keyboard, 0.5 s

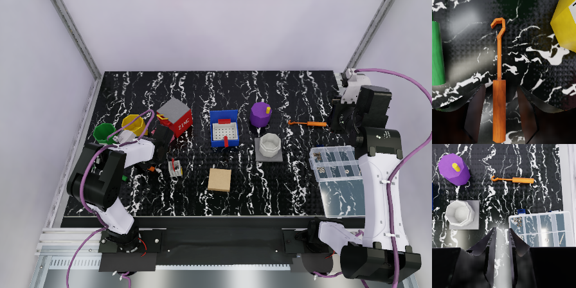R 340 663 471, 0 58 81, 100 0 0, 11. L -303 933 470, -66 67 33, 45 0 89, 41. Camera 952, -1 86 51, 100 1 0

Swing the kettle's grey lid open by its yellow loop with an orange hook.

R> x1 L> a1 r4 s1 x41
